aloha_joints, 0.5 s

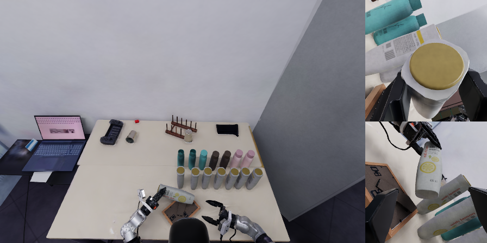R joints -2 -68 23 -11 4 -54 9, 209 -91 151, 38 93 0, 58 -23 78, 75. L joints -15 14 34 -14 -102 69 7, 306 110 154, 74 -67 9, -30 -20 93, 43. Camera -43 44 1009, 69 -4 -72, -4 -100 2
[-0.253, 0.251, 0.591, -0.236, -1.772, 1.213, 0.122, 0.51, -0.039, -1.193, 0.397, -0.185, 0.073, -0.937, 0.164, 0.90]

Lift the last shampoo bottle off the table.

[-0.229, 0.221, 0.583, -0.103, -1.892, 1.287, 0.046, 0.18, -0.039, -1.193, 0.397, -0.185, 0.073, -0.937, 0.164, 0.92]
